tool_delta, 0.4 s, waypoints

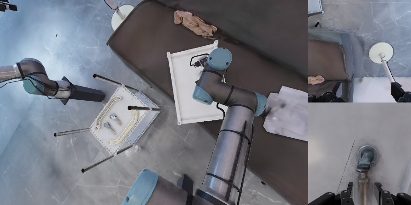R 50 802 168, -8 100 -5, 89 9 44, 41. L -790 352 490, 31 88 36, -77 1 64, 87. Camera 875, -31 95 7, 95 31 0

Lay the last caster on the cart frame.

R500498520500500500499 L500500500500500500501
